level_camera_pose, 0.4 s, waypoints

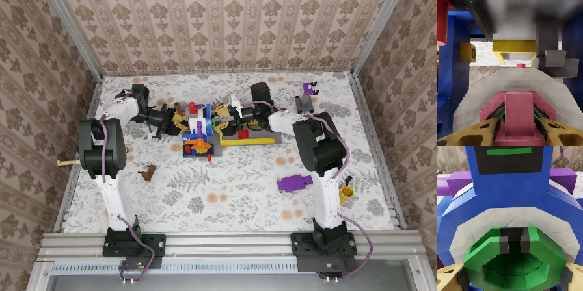R -31 827 565, -97 22 -4, -4 3 100, 62. L -153 839 558, 88 47 2, -4 3 100, 26. Camera 948, -3 87 49, 100 3 0
R492707391403522496496503600062 L462710389588547502496503600026

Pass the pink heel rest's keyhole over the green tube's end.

R490707391403523497497501600021 L463709390589546503496500600000
